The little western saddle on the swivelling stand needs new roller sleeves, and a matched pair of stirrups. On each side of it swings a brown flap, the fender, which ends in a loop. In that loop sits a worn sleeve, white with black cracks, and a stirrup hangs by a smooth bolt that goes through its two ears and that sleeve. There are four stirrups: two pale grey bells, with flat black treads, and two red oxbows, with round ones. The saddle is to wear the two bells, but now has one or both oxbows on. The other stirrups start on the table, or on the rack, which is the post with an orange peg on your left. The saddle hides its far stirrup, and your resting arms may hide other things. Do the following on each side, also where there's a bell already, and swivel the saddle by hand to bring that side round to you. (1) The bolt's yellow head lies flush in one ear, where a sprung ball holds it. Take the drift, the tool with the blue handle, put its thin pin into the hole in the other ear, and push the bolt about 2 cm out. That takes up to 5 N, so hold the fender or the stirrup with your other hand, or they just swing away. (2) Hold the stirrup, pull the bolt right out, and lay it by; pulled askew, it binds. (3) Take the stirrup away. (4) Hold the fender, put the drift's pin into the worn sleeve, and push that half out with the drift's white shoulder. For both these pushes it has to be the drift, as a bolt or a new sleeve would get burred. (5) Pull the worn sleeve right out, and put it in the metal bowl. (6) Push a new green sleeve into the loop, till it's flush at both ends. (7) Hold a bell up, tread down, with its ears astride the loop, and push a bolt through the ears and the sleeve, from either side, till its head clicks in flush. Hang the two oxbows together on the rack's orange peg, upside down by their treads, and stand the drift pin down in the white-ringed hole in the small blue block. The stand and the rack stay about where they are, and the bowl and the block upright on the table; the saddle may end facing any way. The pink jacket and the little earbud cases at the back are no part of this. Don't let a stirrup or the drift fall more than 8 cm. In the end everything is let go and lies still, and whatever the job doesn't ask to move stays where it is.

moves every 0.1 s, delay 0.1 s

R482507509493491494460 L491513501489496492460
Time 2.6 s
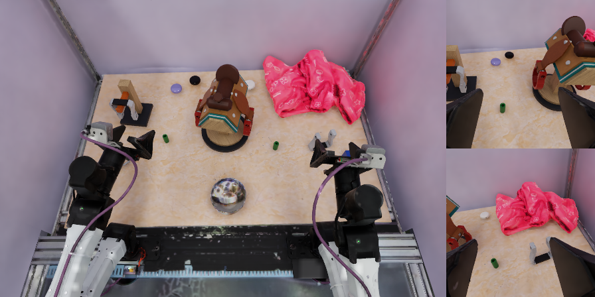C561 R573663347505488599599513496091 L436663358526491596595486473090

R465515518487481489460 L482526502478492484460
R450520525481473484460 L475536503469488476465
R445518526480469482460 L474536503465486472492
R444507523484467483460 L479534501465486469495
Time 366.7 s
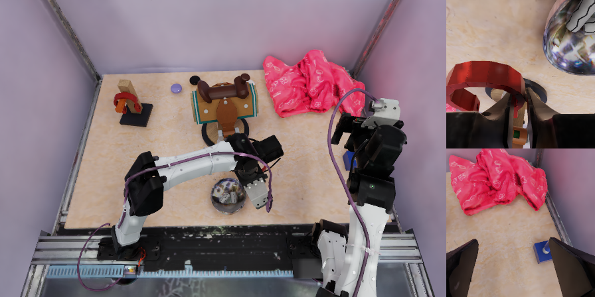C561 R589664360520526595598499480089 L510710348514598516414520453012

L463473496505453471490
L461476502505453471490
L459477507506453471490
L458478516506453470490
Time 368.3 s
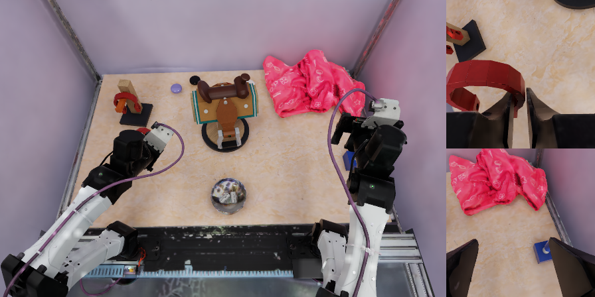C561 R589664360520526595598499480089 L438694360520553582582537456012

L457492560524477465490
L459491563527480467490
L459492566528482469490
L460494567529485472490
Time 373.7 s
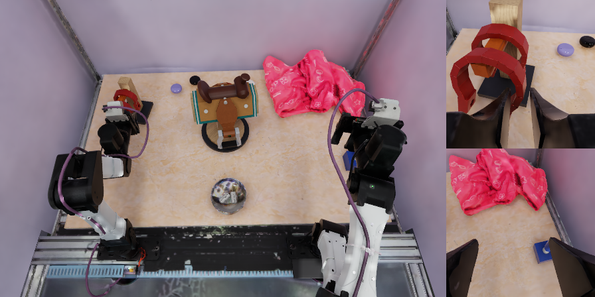C561 R589664360520526594598499480089 L411705400494504600600495506032

L494476445498501498528
L489462446
L489474461
L493497476495500498500
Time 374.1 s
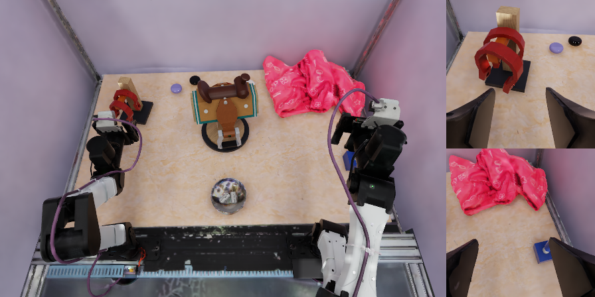C561 R589664360520526594598499480089 L410692386496499600600495504060

L497523490490501497500
L497531495488500497500
L495520495493499497500
L494507495498498498500
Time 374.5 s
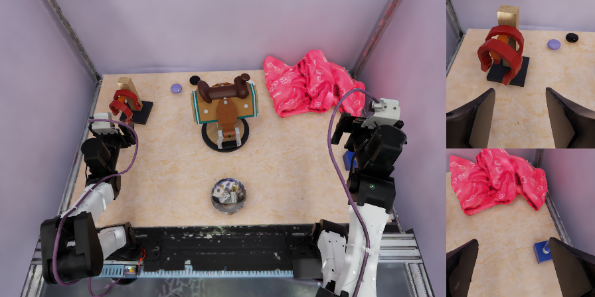C561 R589664360520526594598499480089 L410694383497506600600494503060

L495502495
L498500497
L500498498
L500498500
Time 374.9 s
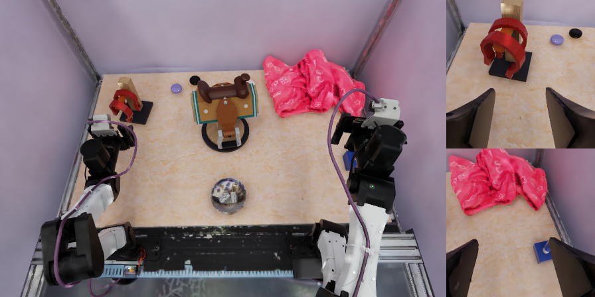C561 R589664360520526594598499480089 L409695382496507600600494504060

hold
hold
hold
hold
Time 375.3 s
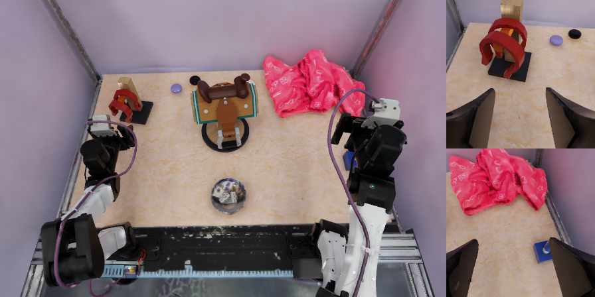C561 R589664360520526594598499480089 L409695382496507600600493504060

hold
hold
hold
hold
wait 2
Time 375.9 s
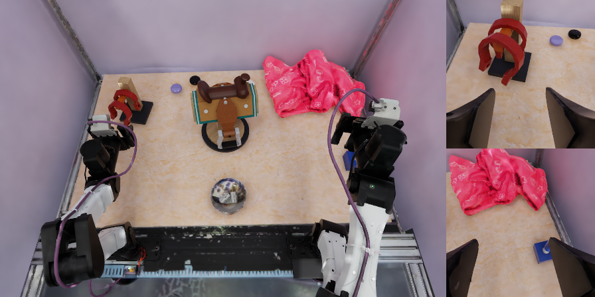C561 R589664360520526594598499480089 L409695382496506600600493504060

hold
hold
hold
hold
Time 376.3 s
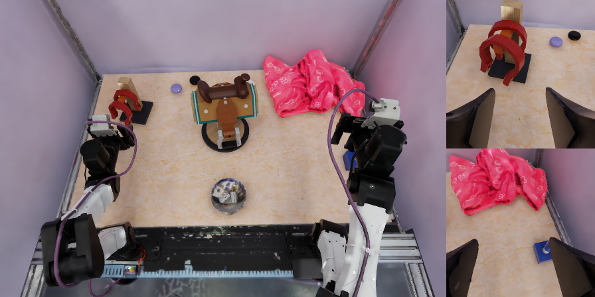C561 R589664360520526594598499480089 L409695382496506600600493504060

hold
hold
hold
hold
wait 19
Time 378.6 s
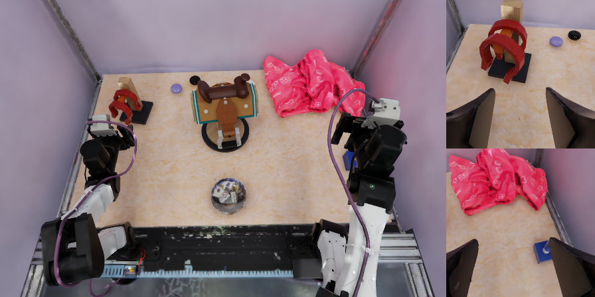C561 R589664360520526594598499480089 L409695382496506600600493504060

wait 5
L498512511497509507470
L496524523494517514470
L495533534494526519478
L499529541497532522500
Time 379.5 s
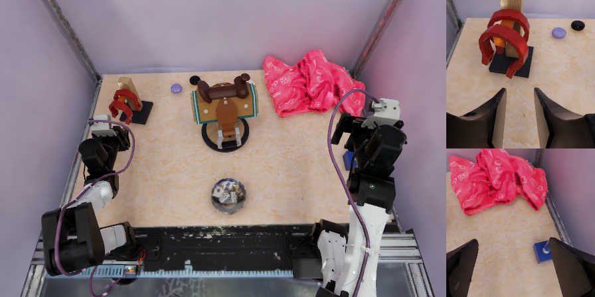C561 R589664360520526594598499480089 L406706386503518598600498497030

L505504531504528518500
L508481521510521514500
L509473512511513510500
L506476509510508507500
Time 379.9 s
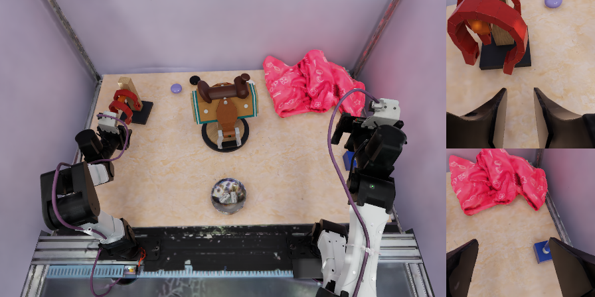C561 R589664360520526594598499480089 L406713391521522595597508477030

L503478508508505505500
L502480508507504504500
L501483507505503503500
L501487504504502502500
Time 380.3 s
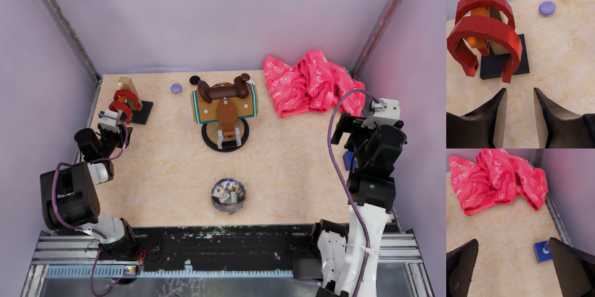C561 R589664360520526594598499480089 L406709393524518596596512474030

L500493501
L500497499
hold
hold
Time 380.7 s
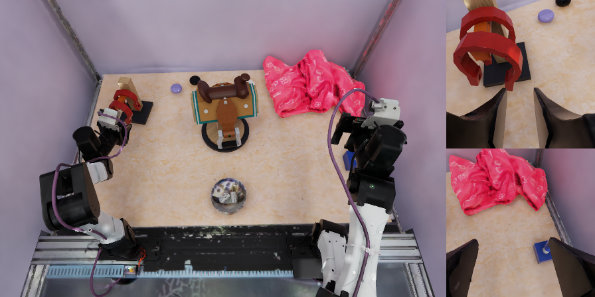C561 R589664360520526594598499480089 L407707393525516596595514473030

hold
L499502499
L499502500
L499502500
L499502500
L499502500
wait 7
L501502504500502500500
L501502508501504501500
L502503512501505501500
L504502515502506502500
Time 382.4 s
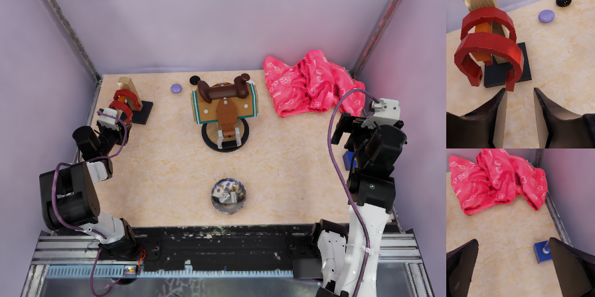C561 R589664360520526594598499480089 L406708394525516595595514473030

L506501515502505502500
L508500514503505502500
L510500514502504502500
L510500515502504502500
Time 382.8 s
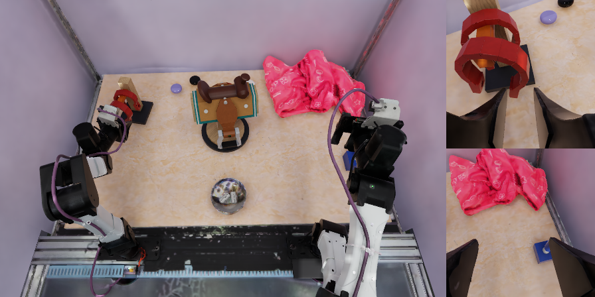C561 R589664360520526594598499480089 L405709398526516595595514472030

L512500515502504501500
L511501516502503501500
L509502511
L507501508
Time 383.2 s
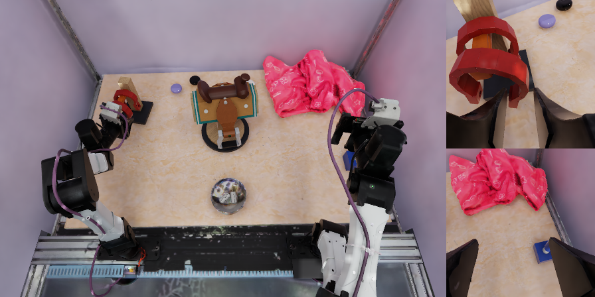C561 R589664360520526594598499480089 L407709401529515595594515469030

L506499505
L505499505
L505499504
L505499504
L505500504
L503501503
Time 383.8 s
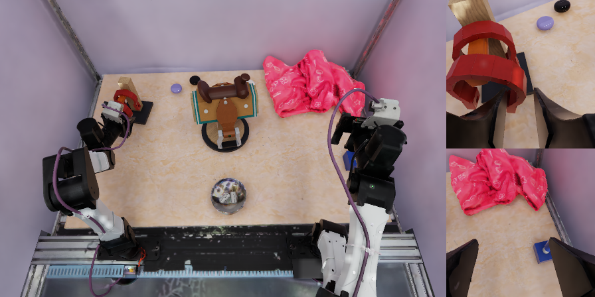C561 R589664360520526594598499480089 L408709403530514594594515468030

hold
hold
hold
hold
